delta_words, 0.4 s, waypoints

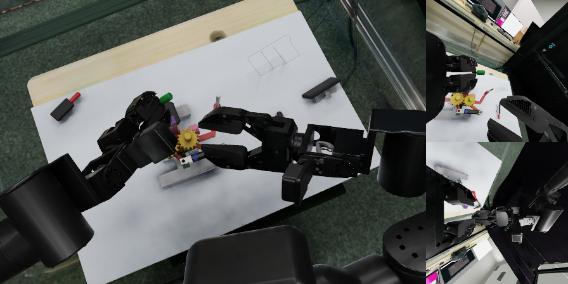R -7 727 221, -94 29 19, -9 -72 69, 38. L -103 766 297, 29 56 77, 60 53 -61, 5. Camera 1046, 1 96 28, 100 -1 0

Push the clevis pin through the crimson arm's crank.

R left 22 up 11 away 9 tipaway 20 ccw 13 tipright 10 open 1 L right 0 tipaway 0 close 5
